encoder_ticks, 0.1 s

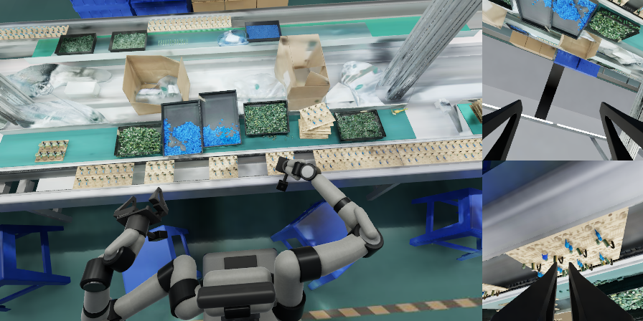R joints -50 68 -50 -109 -52 -27 -52, 498 -247 22, 44 -2 -90, 35 93 15, 12. L joints 33 75 126 -134 22 -47 -84, 279 256 376, 92 1 -39, -14 94 -32, 89. Camera 38 -25 1090, 43 -2 -90, -7 -100 -2
1481,2824,1478,803,1462,1739,1455,12,2426,2907,3482,526,2293,1517,1094,89

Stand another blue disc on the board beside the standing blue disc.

1498,2771,1507,794,1636,1954,1447,13,2426,2907,3482,526,2293,1517,1094,89
